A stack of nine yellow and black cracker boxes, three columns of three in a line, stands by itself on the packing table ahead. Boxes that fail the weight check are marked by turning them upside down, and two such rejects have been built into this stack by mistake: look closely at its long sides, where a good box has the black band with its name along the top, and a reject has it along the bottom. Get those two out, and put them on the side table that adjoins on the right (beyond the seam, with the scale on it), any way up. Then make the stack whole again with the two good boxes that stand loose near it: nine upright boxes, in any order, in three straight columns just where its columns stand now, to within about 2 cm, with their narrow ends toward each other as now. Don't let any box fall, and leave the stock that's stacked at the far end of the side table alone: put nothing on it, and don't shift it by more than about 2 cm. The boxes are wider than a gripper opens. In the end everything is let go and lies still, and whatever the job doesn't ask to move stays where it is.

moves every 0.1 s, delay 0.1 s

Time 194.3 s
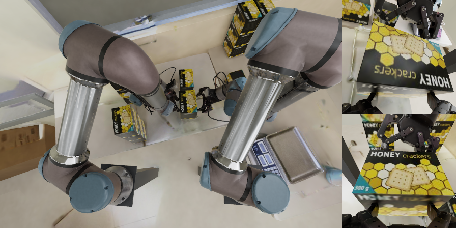C573 R525739339435576499494497600088 L502739335556578470506461408088

R479479499 L491477501501500498500
R479479499 L491477501
R479479499 L490477500501499498500
R478480499500499501500 L489477500
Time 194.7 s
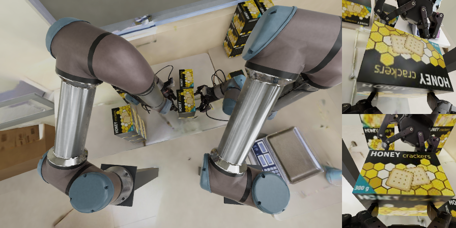C573 R522734339436576498493496600088 L498734335556578470506461408088

R477479499 L489477500
R477479499 L489477500
R477479499500498501500 L489477500
R477479499 L489477500500499498500
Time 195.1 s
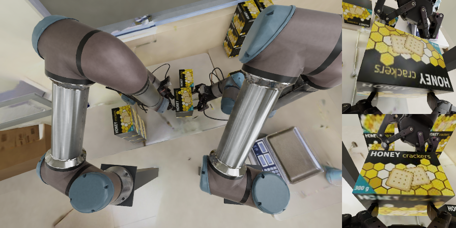C573 R518729339436576498493496600088 L495730335556577471507461408088

R477480499 L489477500
R477480499 L489477500
R477480498 L489477500
R476480498 L488477500501499498500
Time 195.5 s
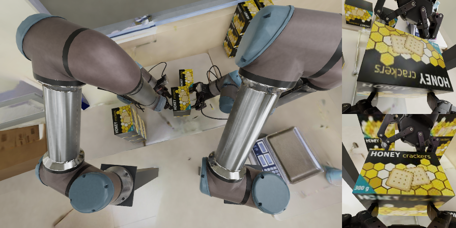C573 R514725339436576497491496600088 L491725335557577471507460408088

R476480498 L488478500
R476480498500499501500 L487478500
R476480498 L488477500
R476480498 L488477500501499498500
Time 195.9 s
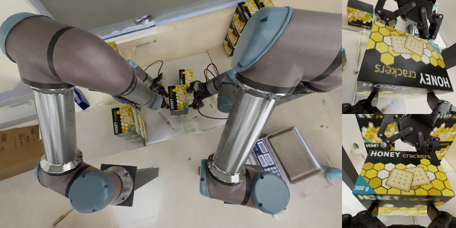C573 R511721339436576497491496600088 L487721334557577472508461408088

R475480498499498501500 L487478500
R479484499 L491482501
R479483499 L491482501
R479483499 L490482501
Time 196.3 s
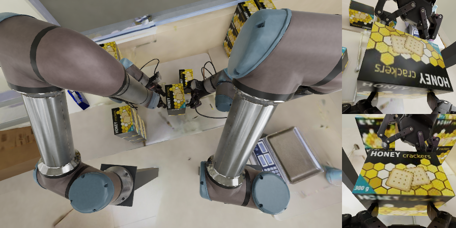C573 R507717339435576496490497599088 L483717334558577472509461409088

R477483499 L489480501501499498500
R476482498 L488479501
R476481498 L487479501
R475481498500499501500 L487479501
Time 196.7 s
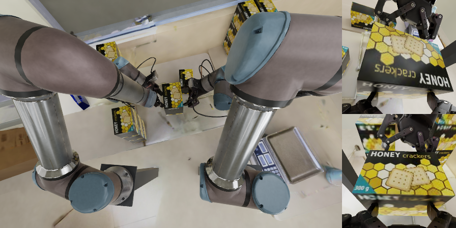C573 R503713339435576496490497599088 L480713334559576473509461409088

R474481498 L486479501501499498500
R475481499 L487479501
R475481499500498501500 L487479501
R474481498 L486479501501499498500
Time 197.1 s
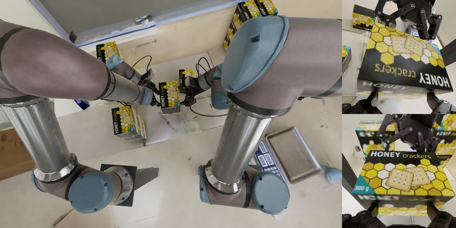C573 R499709339435576495489497599088 L476709334559576474510461409088

R474481498 L486479500
R474481498 L486479500
R474482498 L486479501501499498500
R474482498500498501500 L486480501
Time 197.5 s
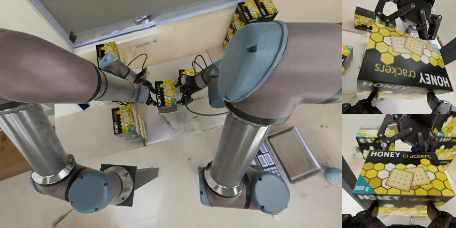C573 R495705339435576495488497599088 L471705333560576474510461409088

R474481498 L486479501501499498500
R474481498 L486479501
R477485498 L489483501
R478486498 L489483501501499498500
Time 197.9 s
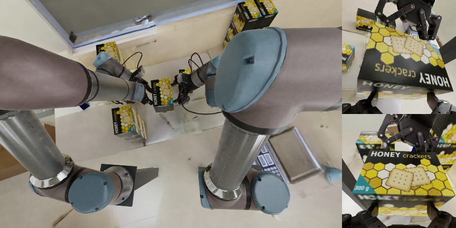C573 R490701339435576494487497599088 L467701333561575475511461409088

R478485498 L489483501
R477485498 L488482501
R474484498500498500500 L486482501501498498500
R474483499 L486481501
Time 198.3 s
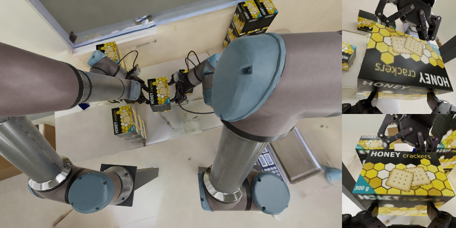C573 R486698338435576494487497599088 L463698333561575475512460409088

R474483499 L486481501
R474483498 L485481501
R473484498 L485482501
R474483498 L485481502501499498500
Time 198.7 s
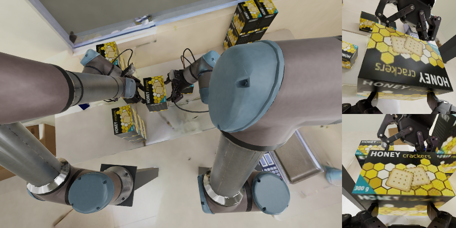C573 R482694338436576493486497599088 L459695333562575476513460409088

R474483499501498501500 L486481502
R472484499 L484482502
R472484499 L484482502
R473483499 L485481502501499498500
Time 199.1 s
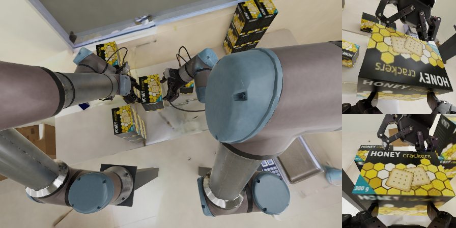C573 R477691338436576493485497599088 L454691333563574477513460409088

R472483499 L484481503
R472483499 L484482502
R472483499500498501500 L484481503501499498500
R477486499 L489485502
